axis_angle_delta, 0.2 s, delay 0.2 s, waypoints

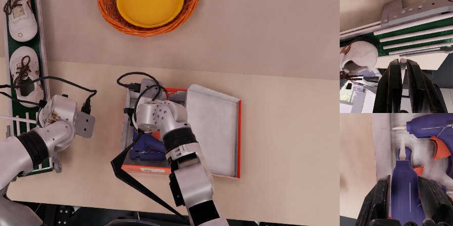R 342 78 111, 19 23 -95, 4 -97 -23, 30. L 291 283 165, 7 47 -88, -100 2 -7, 6. Camera 78 -32 1002, 32 5 -95, 14 -99 0

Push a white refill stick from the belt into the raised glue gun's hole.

right position: 1.1 -0.4 1.0; rotation: 0.04 -0.83 0.56 4.5; gripper: 0.0
left position: 0.0 0.0 0.1; rotation: -0.35 -0.36 -0.87 0.9; gripper: 0.0
